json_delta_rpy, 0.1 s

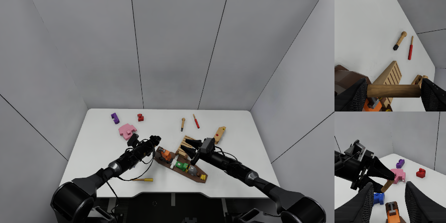R 280 -41 275, 54 83 -12, 83 -55 -11, 33. L 343 103 175, 69 -45 -57, 31 -52 79, 59. Camera -101 59 970, 63 -2 -77, 0 -100 2

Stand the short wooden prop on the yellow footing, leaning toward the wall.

{"right": {"position": {"x": 3.2, "y": 7.9, "z": -9.0}, "rotation": {"roll": 0.2, "pitch": 1.6, "yaw": 1.7}, "grip": 0.32}, "left": {"position": {"x": -3.1, "y": -3.6, "z": 2.8}, "rotation": {"roll": -2.4, "pitch": -0.1, "yaw": 0.2}, "grip": 0.18}}
